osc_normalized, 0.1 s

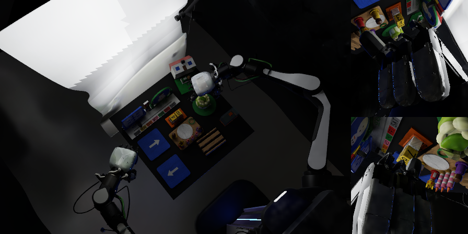R 481 -164 90, -46 34 -82, -57 -82 -2, 81, tips 37 126 69, 39 17 77, 23 74 5, 38 72 -9, 49 71 -26. L 440 271 160, -48 -39 -78, 63 -78 1, 18, tips 34 -95 73, 35 -49 74, 17 -76 7, 31 -76 -4, 42 -79 -24. Camera 215 248 1392, 21 -19 -96, -68 -74 0

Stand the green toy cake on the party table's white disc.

[0.000, -0.011, -0.007, -0.003, 0.005, 0.013, -0.84, 0.000, 0.000, 0.000, 0.000, 0.000, 0.000, 0.000, 0.000, 0.000, 0.000, 0.000, 0.000, 0.000, 0.000, 0.000, 0.000, 0.000, 0.000, 0.000, 0.000, 0.000, 0.55, 0.000, 0.000, 0.000, 0.000, 0.000, 0.000, 0.000, 0.000, 0.000, 0.000, 0.000, 0.000, 0.000, 0.000, 0.000]
